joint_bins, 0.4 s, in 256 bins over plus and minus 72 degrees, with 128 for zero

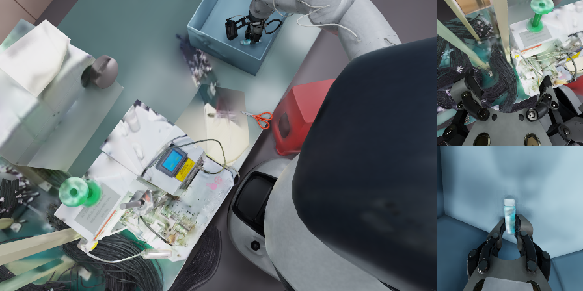R joints -6 -44 -48 -34 1 -46 30, 426 -536 16, 2 8 -100, 61 -79 -5, 19. L joints 101 -53 -145 -120 11 -32 -80, 357 450 373, 76 -30 -57, -38 -92 -1, 121. Camera 227 76 975, 9 -15 -98, -86 -51 0

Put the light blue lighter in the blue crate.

128 128 128 128 128 128 128 19 128 128 128 128 128 128 128 255
